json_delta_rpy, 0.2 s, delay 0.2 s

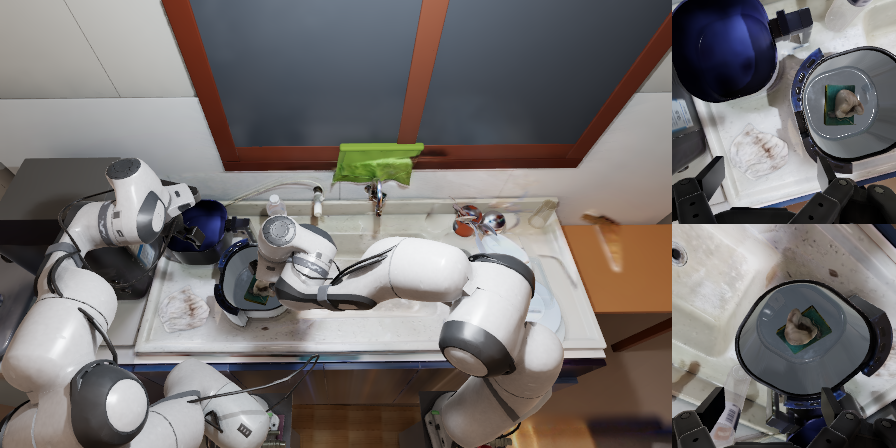R 399 225 267, 28 20 -94, -57 82 0, 88. L 429 469 326, 7 -2 -100, -28 -96 0, 86. Camera -124 42 1277, 54 0 -84, -1 -100 0

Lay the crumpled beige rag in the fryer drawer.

{"right": {"position": {"x": 0.2, "y": 0.5, "z": -0.4}}}
